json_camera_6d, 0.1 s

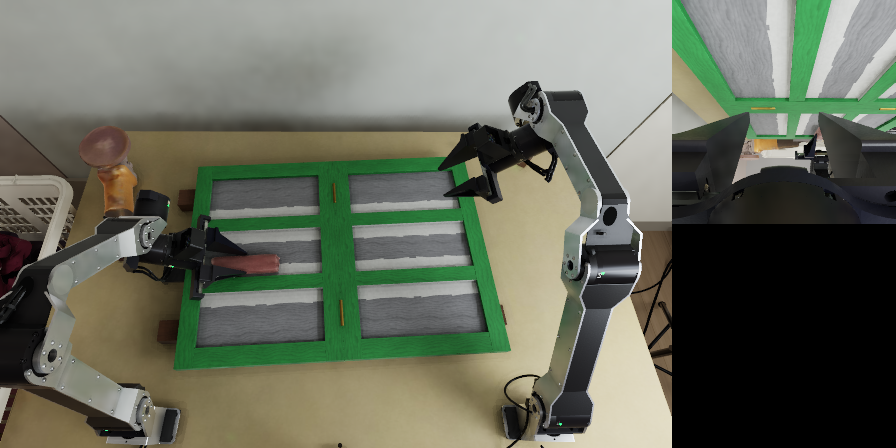R 219 -87 782, -71 35 61, 6 89 -45, 60. L -190 77 789, 82 21 54, -7 -89 45, 38. Camera 810, 1 -45 -89
{"right": {"position": [0.219, -0.087, 0.782], "rotation": [0.704, 0.280, 0.653, 0.059, 0.893, -0.447], "gripper": 0.060}, "left": {"position": [-0.190, 0.077, 0.789], "rotation": [-0.572, 0.403, 0.715, -0.067, -0.891, 0.449], "gripper": 0.038}}

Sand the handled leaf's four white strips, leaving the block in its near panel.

{"right": {"position": [0.219, -0.087, 0.782], "rotation": [0.704, 0.280, 0.653, 0.059, 0.892, -0.447], "gripper": 0.060}, "left": {"position": [-0.174, 0.080, 0.791], "rotation": [-0.576, 0.396, 0.715, -0.054, -0.891, 0.450], "gripper": 0.000}}
